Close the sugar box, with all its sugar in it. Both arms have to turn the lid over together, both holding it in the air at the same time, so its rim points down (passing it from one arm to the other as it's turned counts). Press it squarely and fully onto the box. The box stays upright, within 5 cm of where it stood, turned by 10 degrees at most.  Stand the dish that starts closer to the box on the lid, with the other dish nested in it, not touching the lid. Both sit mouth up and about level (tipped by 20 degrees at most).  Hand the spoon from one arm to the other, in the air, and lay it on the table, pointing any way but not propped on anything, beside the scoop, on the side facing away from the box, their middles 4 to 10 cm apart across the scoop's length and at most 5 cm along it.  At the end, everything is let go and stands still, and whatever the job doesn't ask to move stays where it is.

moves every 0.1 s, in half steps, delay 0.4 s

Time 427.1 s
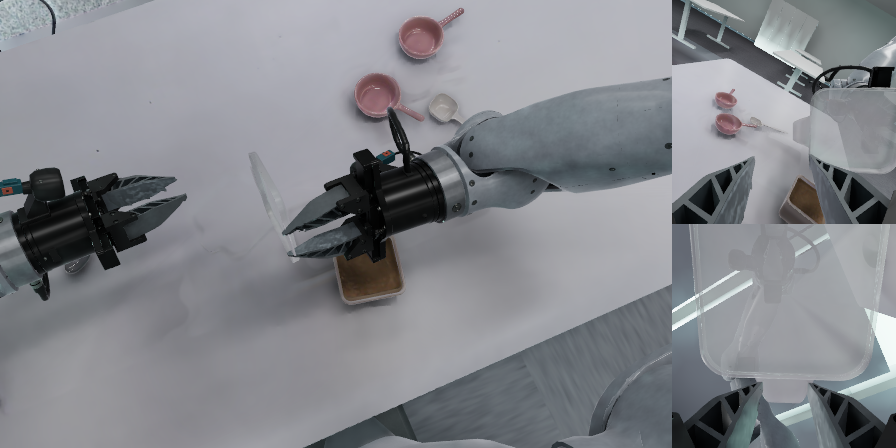C574 R488634283409494459515588455028e596580296 L455646302585526547553454429037e399568224

R512522497513498481490 L458538505492494520500
R515530495516498477490 L449548504490492525500
R513522496513498481490 L456538505492492520500
R512522497513498481490 L458538505490492520500
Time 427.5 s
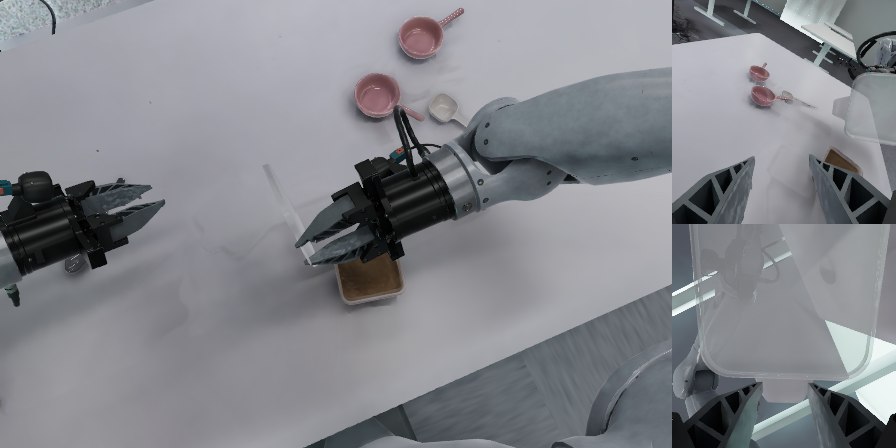C574 R491641282411515457531588466028e598574294 L445656304576543550565460436037e400565226

R515530495516496477490 L450546506490490525500
R513522494511496481490e489470501 L458536505492492520500
R511522495513498481490e486468502 L457538503492492520500
R516534492517496474490 L449548504490492525500
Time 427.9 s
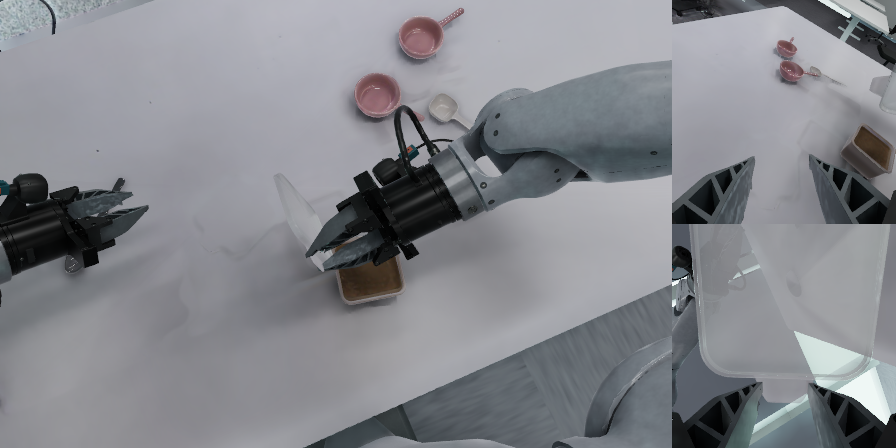C574 R494648281416534458546585475028e599569292 L436665304565557550575466443037e402564228

R512524492512496479490 L459540502490494520500
R512526492512496479490 L460540504490492520500
R516534492515494475490 L449548504490490525500e506510517
R514526491511496481490 L460538504492494520500e504512513
